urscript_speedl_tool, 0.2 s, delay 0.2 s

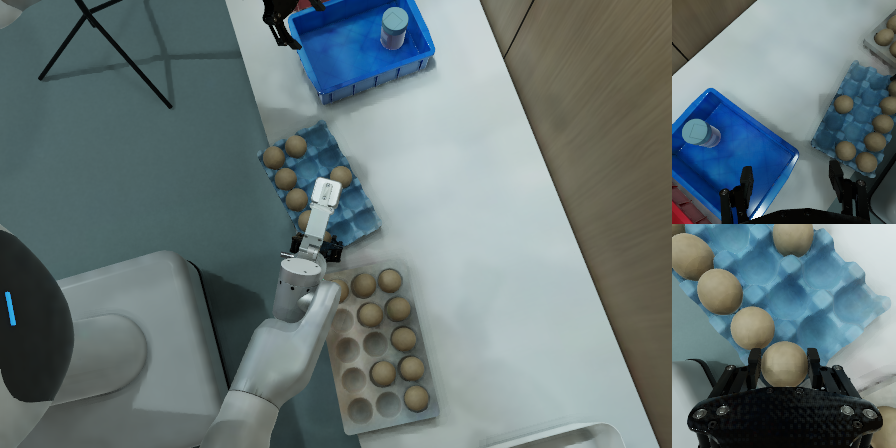R -28 1170 249, 11 86 49, 98 -1 -22, 39. L -51 968 563, 57 77 -30, -48 0 -88, 71. Camera 1230, 0 97 23, 100 0 0

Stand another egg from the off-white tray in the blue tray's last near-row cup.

speedl(in_tool([0.001, 0.003, 0.004, -0.02, 0.01, 0.00]), a=5) # right
rq_move(75) # right
speedl(in_tool([0.000, 0.000, 0.000, 0.00, 0.00, 0.00]), a=5) # left
rq_move(0) # left
